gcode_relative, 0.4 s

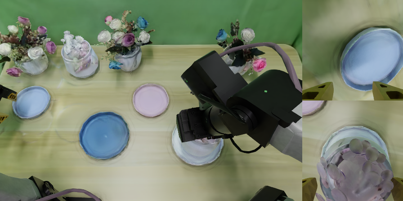R 191 -111 123, 29 5 -96, 21 -98 1, 76. L 256 415 62, 24 -12 -96, 89 -36 27, 40. Camera 1 2 589, 48 2 -88, 3 -100 -1

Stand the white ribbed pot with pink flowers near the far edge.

T1 G91 G1 X0.9 Y-0.2 Z1.8 A0.5 B0.2 C0.0 S34.4
T2 G91 G1 X0.0 Y0.0 Z0.0 A0.0 B0.0 C0.0 S39.7
